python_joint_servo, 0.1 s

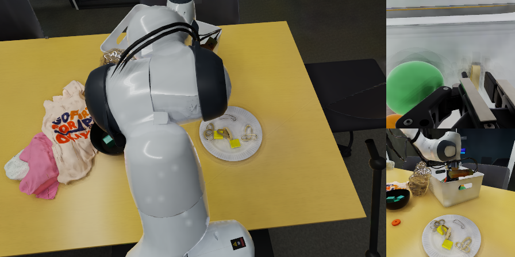R joints 4 30 -14 -104 11 133 -68, 642 -98 34, -1 0 -100, -79 62 1, 27. Camera -7 -8 820, 47 -9 -88, -19 -98 0
arm.servo_j([0.071, 0.524, -0.244, -1.807, 0.191, 2.317, -1.186])
arm.gripper.move(0.027)

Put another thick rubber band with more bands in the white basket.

arm.servo_j([0.070, 0.522, -0.244, -1.809, 0.191, 2.319, -1.192])
arm.gripper.move(0.026)
